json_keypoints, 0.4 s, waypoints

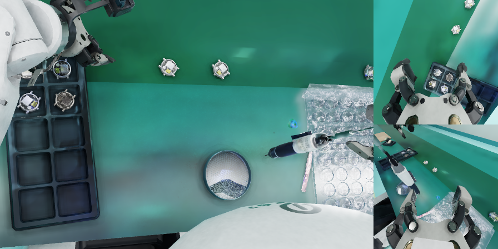R 273 -378 190, 62 73 -31, 76 -65 -2, 93. L 446 138 157, 36 -53 -77, -88 -46 -10, 102. Camera 144 205 865, 18 -30 -94, -6 -95 30
{"right": {"points": [199.4, -465.1, 227.0, 230.6, -341.3, 191.3, 315.9, -414.7, 188.7]}, "left": {"points": [403.3, 201.5, 249.8, 392.2, 110.4, 151.4, 499.9, 165.8, 163.2]}}

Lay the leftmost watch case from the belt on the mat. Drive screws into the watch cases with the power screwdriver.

{"right": {"points": [170.4, -457.4, 184.1, 193.7, -330.3, 155.3, 283.8, -396.7, 152.7]}, "left": {"points": [414.9, 164.3, 233.9, 388.5, 81.4, 131.3, 503.3, 120.4, 142.5]}}
